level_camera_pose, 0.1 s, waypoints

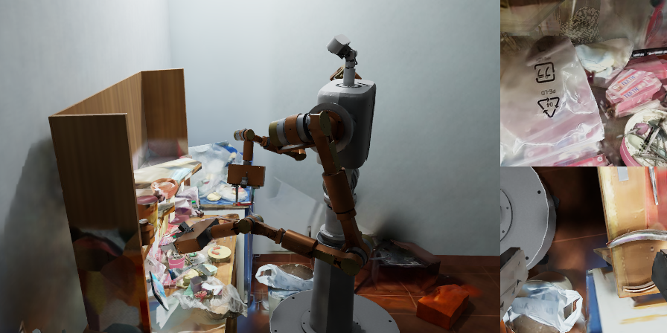R -24 825 1841, -7 93 -37, -98 0 20, 59. L -260 770 1383, -87 37 33, 36 1 93, 84. Camera 920, 0 34 94, 100 0 0
R494706710493593463402500520059 L435692596413537533536501593084

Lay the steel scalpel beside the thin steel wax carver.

done
